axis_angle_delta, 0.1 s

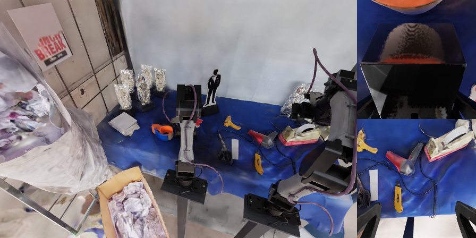R 278 -237 313, 49 -1 -87, 1 -100 1, 90. L 305 278 46, -3 -1 -100, 97 24 -3, 66. Camera -369 103 765, 71 24 -66, 32 -95 0

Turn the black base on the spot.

left position: 0.0 0.1 -1.4; rotation: 0.27 -0.51 0.82 1.8; gripper: 2.5
